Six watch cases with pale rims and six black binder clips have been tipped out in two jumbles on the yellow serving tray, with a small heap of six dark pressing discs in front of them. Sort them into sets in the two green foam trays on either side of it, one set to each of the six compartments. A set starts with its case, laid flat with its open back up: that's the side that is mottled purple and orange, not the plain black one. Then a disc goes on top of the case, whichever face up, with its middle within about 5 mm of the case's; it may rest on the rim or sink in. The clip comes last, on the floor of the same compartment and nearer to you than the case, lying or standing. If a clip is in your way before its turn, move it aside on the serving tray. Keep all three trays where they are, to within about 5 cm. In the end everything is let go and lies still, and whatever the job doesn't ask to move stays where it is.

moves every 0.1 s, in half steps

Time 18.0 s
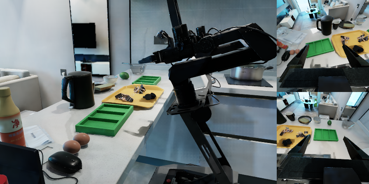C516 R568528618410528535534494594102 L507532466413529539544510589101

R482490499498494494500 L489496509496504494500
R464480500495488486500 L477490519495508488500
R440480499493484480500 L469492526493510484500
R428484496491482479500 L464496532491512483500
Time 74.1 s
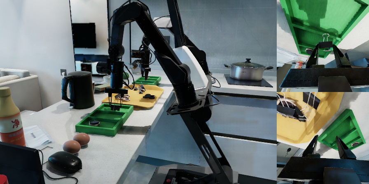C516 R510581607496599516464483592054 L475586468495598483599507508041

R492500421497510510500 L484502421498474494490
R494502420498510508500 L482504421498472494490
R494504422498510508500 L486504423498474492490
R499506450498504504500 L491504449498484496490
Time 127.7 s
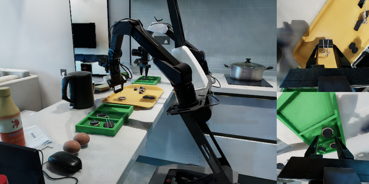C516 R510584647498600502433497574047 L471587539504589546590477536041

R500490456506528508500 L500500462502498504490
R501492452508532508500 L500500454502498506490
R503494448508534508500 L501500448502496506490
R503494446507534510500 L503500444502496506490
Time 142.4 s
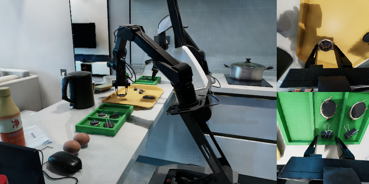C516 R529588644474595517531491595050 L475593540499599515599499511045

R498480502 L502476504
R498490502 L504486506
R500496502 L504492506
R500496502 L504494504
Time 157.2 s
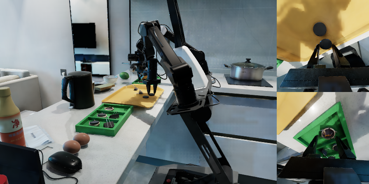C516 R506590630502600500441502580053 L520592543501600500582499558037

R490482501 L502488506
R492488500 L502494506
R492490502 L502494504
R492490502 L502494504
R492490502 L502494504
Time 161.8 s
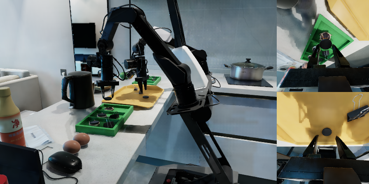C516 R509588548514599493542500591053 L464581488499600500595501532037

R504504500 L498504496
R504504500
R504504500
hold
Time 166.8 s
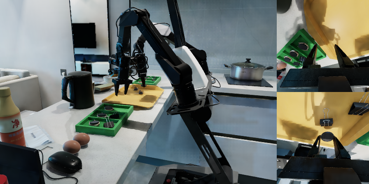C516 R510586573515599499506500600037 L478585514486599501574509566052

R491492548500490500490 L525508547504492504500
R493494548500490500490 L526508545504490504500
R495494558500480500490 L527508554506480506500
R492492572502480500490 L538510570506482508500
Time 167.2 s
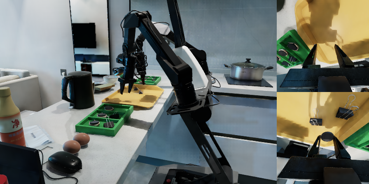C516 R509584583514599501493501600037 L483585524481598503565510576052

R493494550502490500490 L526508545502490504500
R495496548502490500490 L528508546504490504506
R495496558500480500490 L529508554506480506506
R492494572500480500490 L540510570506480506500
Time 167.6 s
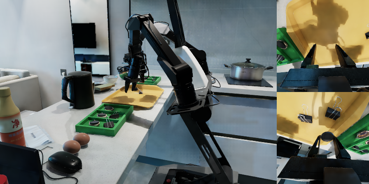C516 R508583591514599502481500598037 L487586533477597504555510583057

R493496550502490500490 L528510544504490502500
R495498548502490498490 L526508543504490504500
R495498556500480498490 L529508552506482506500
R490498572500480498490 L540508570508482506500
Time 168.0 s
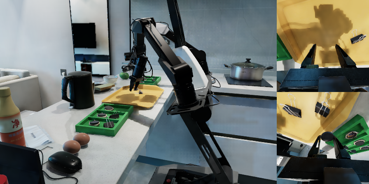C516 R507582602514599505467500594037 L493586545472596505542508590057

R493498550500490500490 L530510544504490502500
R493500548502490500490 L526508543504490504500
R495500558500480498490 L529508552506480506500
R492500570500480498490 L538508568508480506500
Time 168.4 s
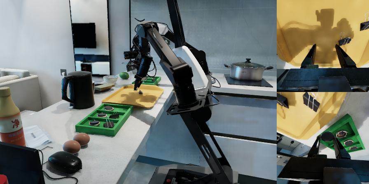C516 R505581611514599507457500590037 L497586553468594505531505595057

R495502550502490498490 L530510544504490504500
R498504540502492498490 L522508537504492504500
R498504540500488498490 L520506535504488504500
R498504542500490498490 L520504541506490502500
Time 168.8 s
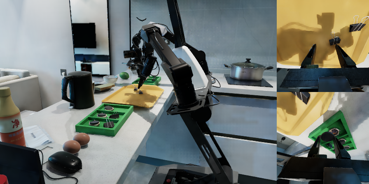C516 R504581620513599509448500585037 L502587562464593506521502598057

R498504538500492498490 L522508533504494502500
R498506528500492498490 L515506525504494502500
R501506524 L513506519502494502500
R501504520500496498490 L509506515
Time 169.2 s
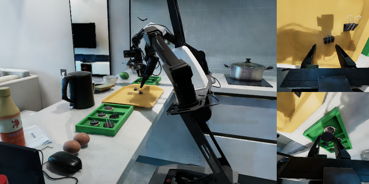C516 R504581625513599510443500582037 L505587567462592507516500599057

R501504518 L509506515500496502500
R499504518500496498490 L509506513502496502500
R501506518500494498490 L511506513502496500500
R501506518 L509506513
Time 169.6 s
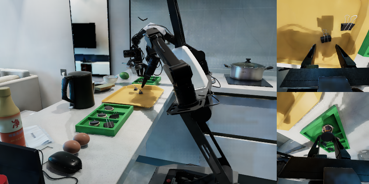C516 R503581627514599510440500580037 L506587570461592507513498599057

R501504512 L506506508
R502504508 L504508502
R502504506 L502506498
R502506504 L500506498
R502506504 L502506498
R504506504 L502506498
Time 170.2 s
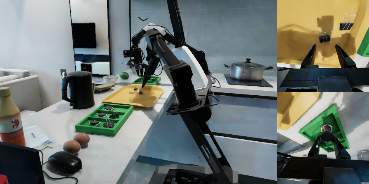C516 R503581628514599510440500580037 L507587571461592507513498599057

R502504504 L500506498
hold
hold
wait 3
R506512504498500502490 L494514500500498502500
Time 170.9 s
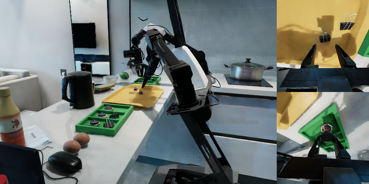C516 R503582629513599510440500580037 L507587571461592507513498599057

R510524507496500504490 L488530501
R514536507 L484540501
R508542504 L480544499
R502536500 L482534499
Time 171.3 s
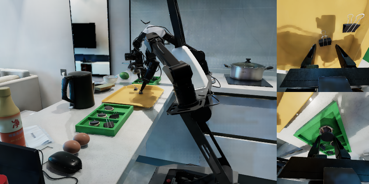C516 R504588630512599509440499580037 L504594571460591506512499599057

R504532498 L488528501
R502520498 L492518502
R500510498 L494510502
R500504498500500500514 L494502502500500500473
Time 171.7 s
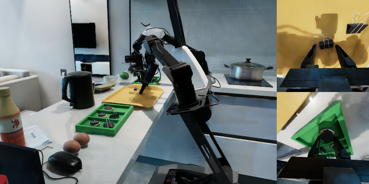C516 R505592630512599509440500580038 L503598571460591505513500599052

R500502498500500500511 L494500504500500500473
R500502498500500500507 L496498504500500500484
L496500502500500500489
L496500500502500500489
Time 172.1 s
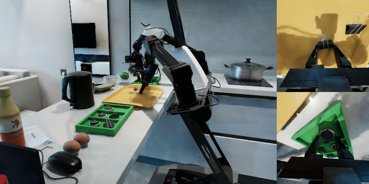C516 R505592630512599509440500580047 L503598571460591506513499599042

L496500500502500500489
R498492498 L498490500
R498484500 L498482500
R500472500 L498472500
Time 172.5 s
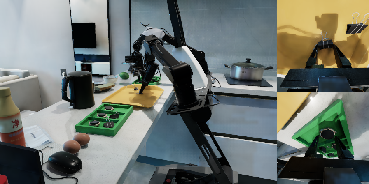C516 R506591630514599509440501580047 L503597570460592505513501599042

R498462500 L498460504
R496458502 L498458506
R496464502 L500462506
R496478500 L504476506
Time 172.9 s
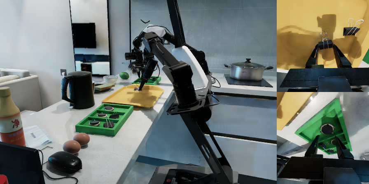C516 R506586630513599509440501580047 L502591570460592505513500599042

R498488500 L504486506
R498494500 L504492506
R498494500 L504494504
R500494498 L504494504
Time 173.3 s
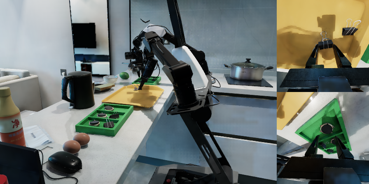C516 R505585631513599509440500580047 L502591570460592505513500599042

R500496498 L504496504
R498496500 L504496502
L502496502
hold
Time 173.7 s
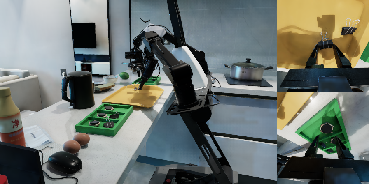C516 R505585631513599509440500580047 L503590571460592505513500599042

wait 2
R498500492500504500500 L497500486500502500490
R497500484500506502500 L494498472498504498490
R493502476498508504500 L485496445498510498490
R491502474500512504500 L478494431498512498490
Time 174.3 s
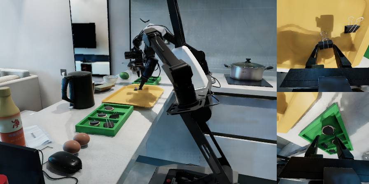C516 R504584628512599508445500584047 L502589565461592508518499598042

R493500482500508502500 L479496439498506500490
R493502480500508502500 L481498441498508500490
R493504478500512504500 L482500433498512498490
R494504472500512504500 L476500419496512498490
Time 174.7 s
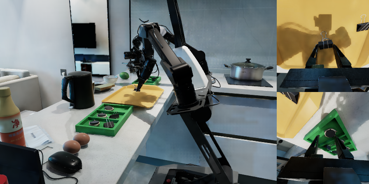C516 R503585623510599507453498588047 L499589554462592511526500597042

R492506468500514504500 L474494421498512500490
R490506465500516504500 L476496421500512500490
R490506465498516504500 L478498419498510500490
R490508465498516504500 L476498419498510500490
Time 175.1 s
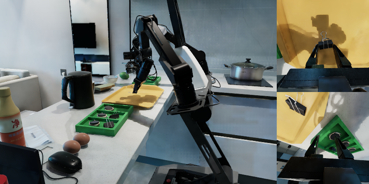C516 R501585617508599506464497593047 L495588540463592514535500594042

R490510463500516506500 L478498419498512498490
R490510463500514504500 L478498421500512500490
R492508464498514504500 L478498421500510500490
R492510464498516504500 L478500419498510500490
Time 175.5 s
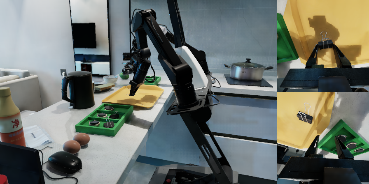C516 R499586610506600504476497597047 L491587526465592518544499590042

R490508465498516504500 L476500419498510500490
R492508464498516502500 L478498421500510500490
R492510464498516502500 L478498419500510500490
R490508463498514504500 L478500421498510502490
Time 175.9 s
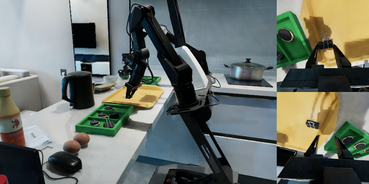C516 R498587604505600503489498599047 L487587511467592521553499585042

R490508465500514504500 L478500419498510502490
R490506467500514504500 L478500419500510500490
R492506470498512504500 L478500421500508500490
R493504482498506502500 L485500449
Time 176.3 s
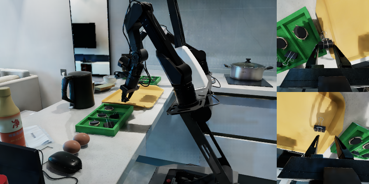C516 R496587598502600501498499600047 L484587498468592524559500580042

R495504486500506502500 L488500455498502502490
R495506486500508502500 L488500457500508502490
R497506484500506500500 L486502453500504500490
R497506486500506500500 L488502461500502500490
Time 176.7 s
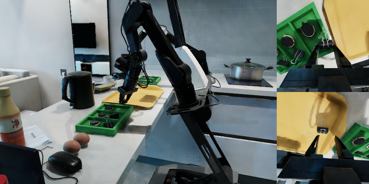C516 R495587595501600501504499600047 L482587491469592526563500577042

R499504490 L492500470498502502490
R498504492500502500500 L493500474498502502490
R498504492500504500500 L495500480
R498504492 L495500480500502500490
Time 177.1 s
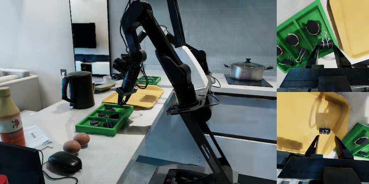C516 R495587593501600500507500600047 L481587487469591526565501576042

R500504492500502500500 L495500482
R498504494500504500500 L495500480500502500490
R498504494 L495500484
R500504496 L497500488
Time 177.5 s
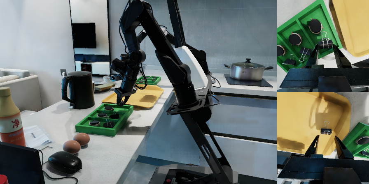C516 R494587592500600500509500600047 L480587484469591526566501575042

R502504498 L498500494
R502504500 L500500496
R500504500
hold
R502504500
